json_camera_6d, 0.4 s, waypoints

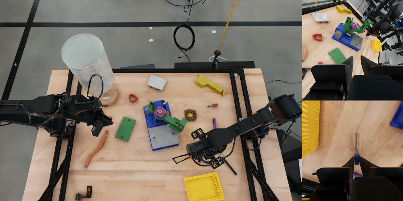R 249 238 995, 2 40 92, -49 -80 36, 12. L -172 88 875, 77 27 58, 40 51 -76, 16. Camera 1049, -1 -40 -92
{"right": {"position": [0.249, 0.238, 0.995], "rotation": [-0.873, 0.454, -0.176, -0.486, -0.796, 0.361], "gripper": 0.012}, "left": {"position": [-0.172, 0.088, 0.875], "rotation": [0.504, -0.815, -0.285, 0.397, 0.512, -0.762], "gripper": 0.016}}

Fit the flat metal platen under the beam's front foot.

{"right": {"position": [0.251, 0.243, 1.009], "rotation": [-0.870, 0.462, -0.173, -0.492, -0.789, 0.368], "gripper": 0.000}, "left": {"position": [-0.172, 0.088, 0.875], "rotation": [0.505, -0.815, -0.284, 0.398, 0.512, -0.761], "gripper": 0.017}}
